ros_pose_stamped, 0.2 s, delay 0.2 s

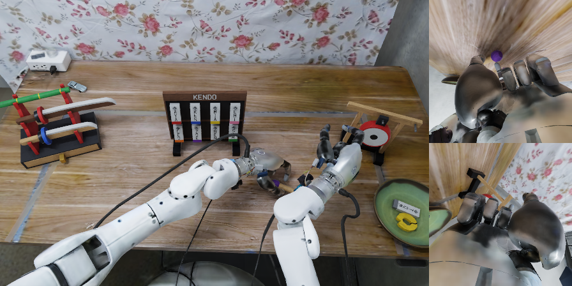R 554 -351 196, 100 -2 6, 2 100 7, 33, tips 29 -137 246, 30 -180 245, 29 -143 144, 51 -138 138, 63 -148 117. L 481 -232 18, -19 -41 -89, 91 -41 0, 32, tips -45 148 230, -42 190 229, -14 157 133, 6 160 130, 24 168 117. Camera 32 -28 877, 57 0 -82, -1 -100 0
right_pose: {position: {x: 0.5536, y: -0.3509, z: 0.1964}, orientation: {x: 0.033, y: 0.686, z: 0.018, w: 0.726}}
right_gripper: {position: 0.0334}
right_thumb: {thumb_x: 0.0292, thumb_y: -0.1367, thumb_z: 0.2464}
right_index: {index_x: 0.0298, index_y: -0.1799, index_z: 0.2450}
right_middle: {middle_x: 0.0286, middle_y: -0.1428, middle_z: 0.1444}
right_ring: {ring_x: 0.0508, ring_y: -0.1385, ring_z: 0.1377}
right_little: {little_x: 0.0634, little_y: -0.1481, little_z: 0.1170}
left_pose: {position: {x: 0.4807, y: -0.2325, z: 0.0178}, orientation: {x: 0.818, y: 0.527, z: -0.195, w: 0.124}}
left_gripper: {position: 0.0320}
left_thumb: {thumb_x: -0.0452, thumb_y: 0.1481, thumb_z: 0.2297}
left_index: {index_x: -0.0424, index_y: 0.1898, index_z: 0.2291}
left_middle: {middle_x: -0.0141, middle_y: 0.1575, middle_z: 0.1331}
left_ring: {ring_x: 0.0055, ring_y: 0.1599, ring_z: 0.1303}
left_little: {little_x: 0.0235, little_y: 0.1682, little_z: 0.1168}

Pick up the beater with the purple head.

right_pose: {position: {x: 0.5534, y: -0.3507, z: 0.1961}, orientation: {x: 0.033, y: 0.686, z: 0.018, w: 0.726}}
right_gripper: {position: 0.0351}
right_thumb: {thumb_x: 0.0295, thumb_y: -0.1376, thumb_z: 0.2461}
right_index: {index_x: 0.0298, index_y: -0.1798, index_z: 0.2450}
right_little: {little_x: 0.0633, little_y: -0.1483, little_z: 0.1170}
left_pose: {position: {x: 0.4789, y: -0.2329, z: 0.0115}, orientation: {x: 0.817, y: 0.528, z: -0.195, w: 0.124}}
left_gripper: {position: 0.0000}
left_thumb: {thumb_x: -0.0394, thumb_y: 0.1580, thumb_z: 0.2256}
left_index: {index_x: -0.0394, index_y: 0.1813, index_z: 0.2264}
